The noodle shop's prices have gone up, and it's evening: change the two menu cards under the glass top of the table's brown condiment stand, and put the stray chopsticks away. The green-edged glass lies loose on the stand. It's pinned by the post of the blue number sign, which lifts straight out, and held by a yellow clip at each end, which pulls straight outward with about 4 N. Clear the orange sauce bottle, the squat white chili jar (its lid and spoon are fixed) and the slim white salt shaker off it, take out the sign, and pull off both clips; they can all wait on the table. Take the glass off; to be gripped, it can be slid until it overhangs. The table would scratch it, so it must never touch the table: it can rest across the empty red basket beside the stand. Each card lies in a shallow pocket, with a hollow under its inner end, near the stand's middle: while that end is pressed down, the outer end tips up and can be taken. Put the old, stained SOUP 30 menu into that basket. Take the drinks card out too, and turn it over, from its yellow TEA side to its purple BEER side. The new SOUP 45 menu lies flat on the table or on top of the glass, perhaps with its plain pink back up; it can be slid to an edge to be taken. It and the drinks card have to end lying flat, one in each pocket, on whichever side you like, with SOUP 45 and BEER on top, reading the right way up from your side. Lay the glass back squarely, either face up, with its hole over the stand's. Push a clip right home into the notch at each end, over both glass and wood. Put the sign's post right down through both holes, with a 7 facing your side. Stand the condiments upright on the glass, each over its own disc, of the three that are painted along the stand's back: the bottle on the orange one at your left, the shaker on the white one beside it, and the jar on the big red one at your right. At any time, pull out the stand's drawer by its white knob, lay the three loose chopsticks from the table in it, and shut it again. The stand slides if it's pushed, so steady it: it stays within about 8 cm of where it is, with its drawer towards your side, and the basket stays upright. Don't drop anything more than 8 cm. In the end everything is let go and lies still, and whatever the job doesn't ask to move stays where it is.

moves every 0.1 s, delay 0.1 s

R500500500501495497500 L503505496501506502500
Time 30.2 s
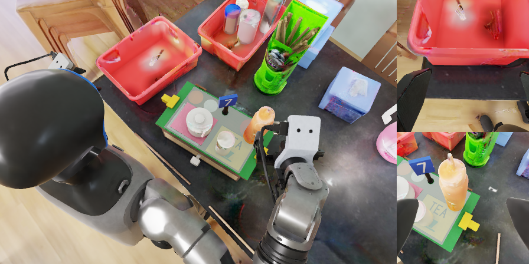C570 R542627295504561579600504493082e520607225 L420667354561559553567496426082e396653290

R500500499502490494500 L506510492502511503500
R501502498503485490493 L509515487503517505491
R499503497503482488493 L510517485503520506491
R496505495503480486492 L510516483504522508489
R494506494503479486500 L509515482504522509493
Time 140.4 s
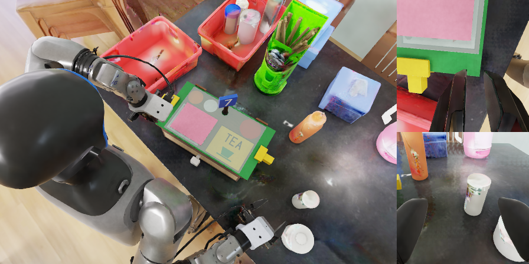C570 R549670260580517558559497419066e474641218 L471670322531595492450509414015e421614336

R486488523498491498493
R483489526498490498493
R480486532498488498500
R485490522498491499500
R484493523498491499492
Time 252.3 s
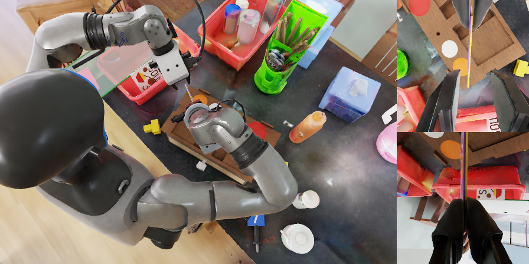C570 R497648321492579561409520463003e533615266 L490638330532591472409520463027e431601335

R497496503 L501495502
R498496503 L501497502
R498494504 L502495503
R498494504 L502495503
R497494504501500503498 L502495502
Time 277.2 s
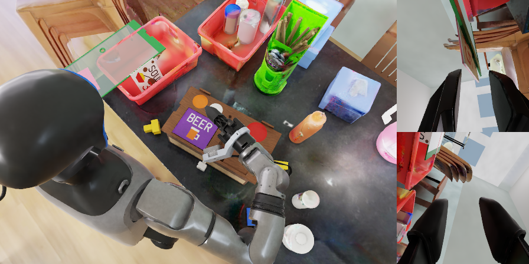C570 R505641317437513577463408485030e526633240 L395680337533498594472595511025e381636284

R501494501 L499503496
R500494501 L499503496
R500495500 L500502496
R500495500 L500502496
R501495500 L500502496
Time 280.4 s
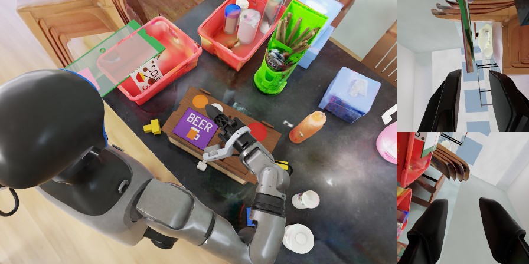C570 R505640317437511577463409483030e526632240 L399679336500499600485599501025e385640277

L506495502500480490500
L505496503500481491500
L504496505500483492500
L500498510500489495500
L497498512500495497500
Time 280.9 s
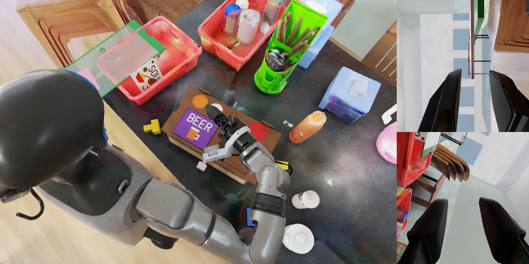C570 R505640317437511577463409483030e526632240 L401678337473501596497600498025e391647274

L496499512
L498499509
L499500508
L499499509e503503502
L499499510
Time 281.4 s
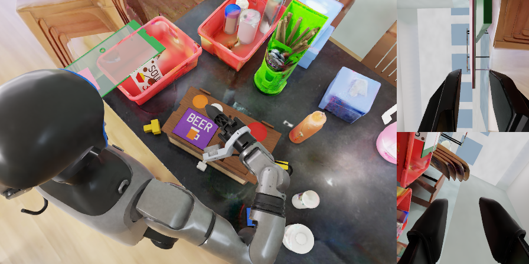C570 R505640317437511577463409483030e526632240 L400678340470502595498600497025e391648276

L500497511
L500497510
L500497507502500499475
L501497505502500499475
L502497503502499498489
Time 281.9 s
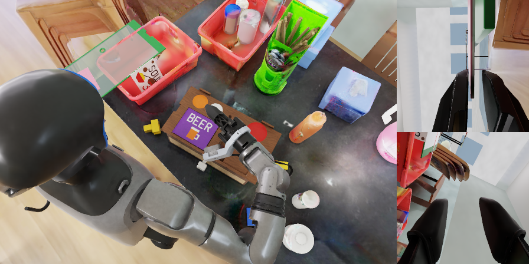C570 R505640317437511577463409483030e526632240 L399678343470502595498600497007e392648277

L502500502
L502500502
L502501502
L502501501
L502501501
L502501501
L502501501
L502501501
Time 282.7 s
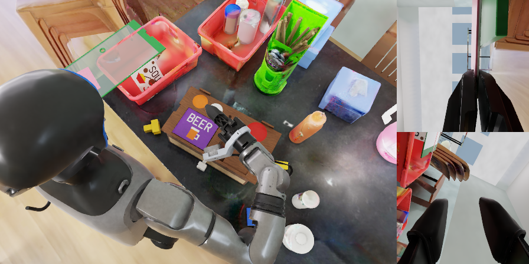C570 R505640317437511577463409483030e526632240 L399678344470501595499600499003e392649278

hold
hold
hold
hold
hold
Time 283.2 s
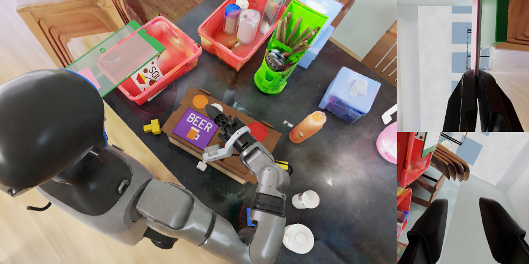C570 R505640317437511577463409483030e526632240 L399678344469501595500600499003e392649278

hold
hold
hold
R498502501496500505500 L500485500500501500498
R495504502493500510500 L501470501500502499498
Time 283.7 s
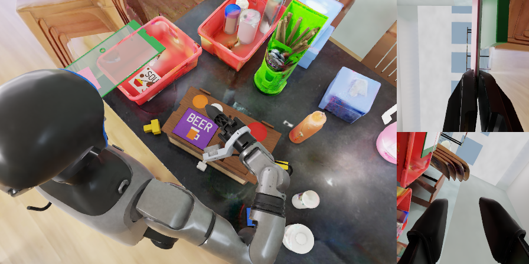C570 R505640317437511577464408483030e526632240 L399678344469502595500600498003e392648278

R495503502494499509500 L501472501
R493504502492499512500 L508476504504506493498
R491505503490498516500 L511481506504510488498
R488504504489498520500 L514480508504514483498
R487504504489498522500 L515483508503515480498
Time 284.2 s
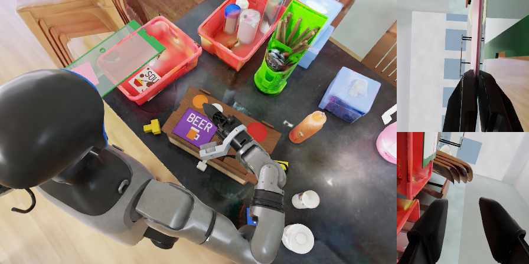C570 R503641319435508575480402494030e527633241 L401670345478506597509600496003e387643277

R487503504490498523500 L516484507503514479498
R488501504490498523500 L516484507503513479498
R488499504491498523500 L516484507502513479498
R488498505491498523500 L516484506502513479498
R489496506492498523500 L516484505501512478498
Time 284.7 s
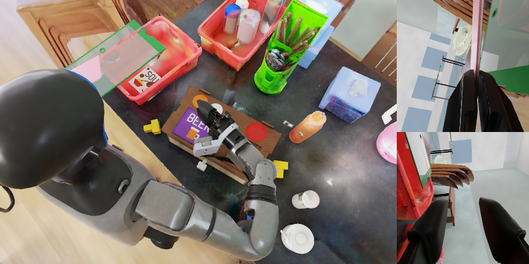C570 R498642321432497574513401507030e526636244 L408665347501509600536593491003e382635277

R491496506492498523500 L516484505500511478498
R492495506492498523500 L515485505499511478498
R492495506492498523500 L515485504499511478498
R493494506493498523500 L515486504499510478498
R494494507493498523500 L514487503498509478498e500499499
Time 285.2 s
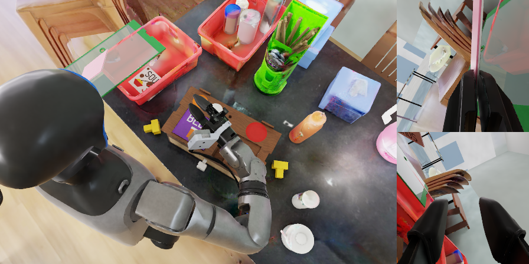C570 R494640324434482573544412518030e525639247 L415660348522510597561577479003e379631277

R495494507493498523500 L515487503497509478498e500501500
R496494507493498523500 L515486503497509477498
R497495507493498523500 L515487503496509477498
R497495507494498523500 L515487502495508478498
R497496507494498523500 L515487502494507478498
